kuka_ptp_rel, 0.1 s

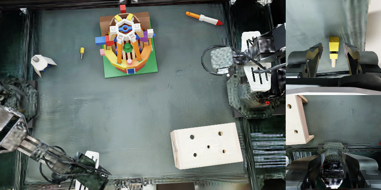R joints -2 -39 25 1 102 -1, 2 -317 277, 0 0 -100, 100 0 0, 37. L joints -37 32 -1 -11 86 160, -255 194 29, 13 47 -87, -97 26 -1, 41. Camera -191 -26 901, 23 -2 -97, -5 -100 0

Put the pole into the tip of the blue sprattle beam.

R: GRIP(37.1)
L: PTP_REL {A1 -0.09, A2 0.03, A3 0.57, A4 -0.05, A5 -0.61, A6 0.03}
L: GRIP(42.3)
